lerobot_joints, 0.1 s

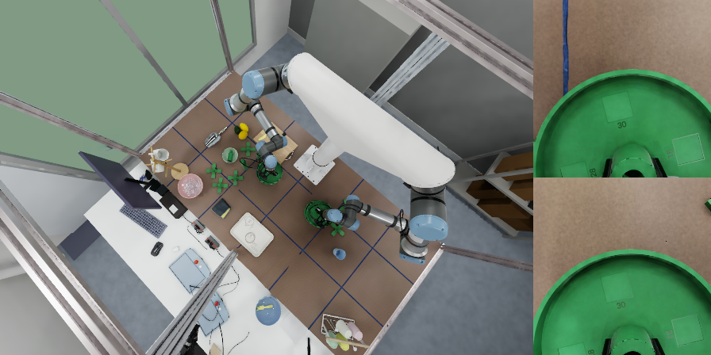R joints 25 -75 120 -94 106 72, 317 -228 115, 1 0 -100, -1 -100 0, 43. L joints -26 -98 -122 -92 -108 -71, 306 285 116, 0 1 -100, -1 -100 -1, 43. Camera 554 -51 1503, -13 -12 -98, -67 74 0
{"right_j1.pos": 25.3, "right_j2.pos": -74.5, "right_j3.pos": 119.8, "right_j4.pos": -93.8, "right_j5.pos": 106.4, "right_j6.pos": 71.7, "right_grip.pos": 49, "left_j1.pos": -26.3, "left_j2.pos": -98.5, "left_j3.pos": -122.3, "left_j4.pos": -92.2, "left_j5.pos": -107.6, "left_j6.pos": -70.7, "left_grip.pos": 49}

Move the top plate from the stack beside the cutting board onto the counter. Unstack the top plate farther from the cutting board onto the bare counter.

{"right_j1.pos": 23.7, "right_j2.pos": -63.5, "right_j3.pos": 116.5, "right_j4.pos": -101.2, "right_j5.pos": 105.3, "right_j6.pos": 72.9, "right_grip.pos": 3, "left_j1.pos": -35.3, "left_j2.pos": -105.3, "left_j3.pos": -116.5, "left_j4.pos": -88.7, "left_j5.pos": -113.6, "left_j6.pos": -63.6, "left_grip.pos": 4}
